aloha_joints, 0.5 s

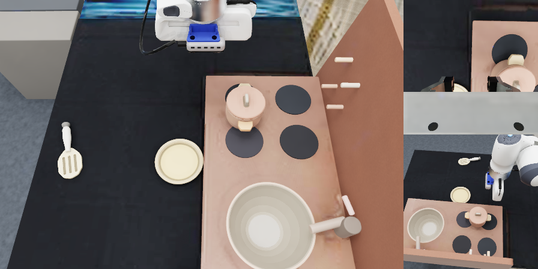R joints 8 -5 2 -140 0 135 55, 465 83 235, 0 -1 -100, -1 100 -1, 42. Camera 946 94 737, -46 -2 -89, -1 100 -2
[0.135, -0.086, 0.042, -2.448, -0.003, 2.365, 0.959, 0.53]

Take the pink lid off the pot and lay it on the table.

[0.197, 0.103, 0.100, -2.313, -0.021, 2.418, 1.102, 0.53]
